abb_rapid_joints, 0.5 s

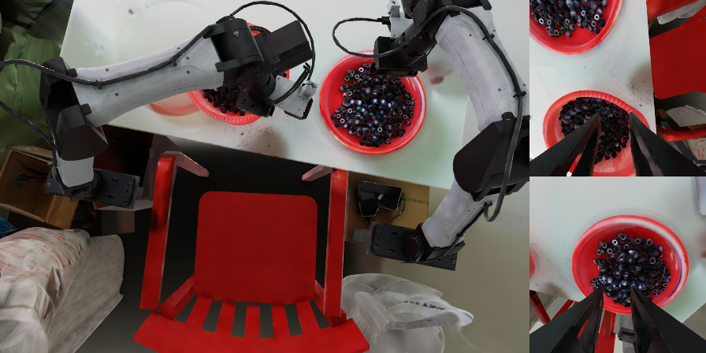R joints 22 119 104 -75 -7 11, 362 -221 109, -4 11 -99, 19 -97 -12, 39. L joints -56 118 110 -69 3 43, 242 12 141, 8 -21 -97, -98 16 -11, 39. Camera 1 -8 846, 11 0 -99, 19 -98 2
T_ROB_R: MoveAbsJ [22.2,118.7,103.9,-75.2,-7.1,10.8], vmax, fine, tool0;
T_ROB_R: g_MoveTo 38.7;
T_ROB_L: MoveAbsJ [-56.5,118.4,109.6,-68.7,2.8,43.2], vmax, fine, tool0;
T_ROB_L: g_MoveTo 38.6;

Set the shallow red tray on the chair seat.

T_ROB_R: MoveAbsJ [11.7,119.3,105.5,-78.0,-8.1,-15.7], vmax, fine, tool0;
T_ROB_R: g_MoveTo 38.1;
T_ROB_L: MoveAbsJ [-61.1,127.0,118.4,-63.8,1.6,64.4], vmax, fine, tool0;
T_ROB_L: g_MoveTo 37.9;
